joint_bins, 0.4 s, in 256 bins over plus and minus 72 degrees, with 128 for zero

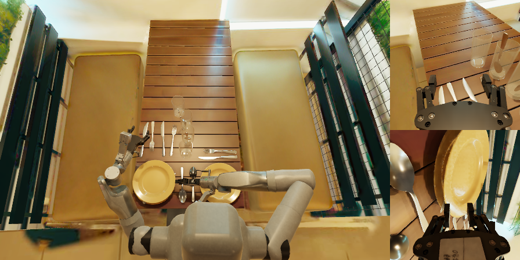R joints 77 37 -112 -121 -24 4 13, 249 126 93, 5 84 -54, 3 54 84, 26. L joints 3 14 -30 -125 -4 48 -47, 466 329 234, 94 -25 -25, -26 -96 -2, 70. Camera 68 54 1231, 39 0 -92, 4 -100 1

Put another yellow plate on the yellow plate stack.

127 126 128 129 128 129 128 95 128 128 128 128 128 128 128 255
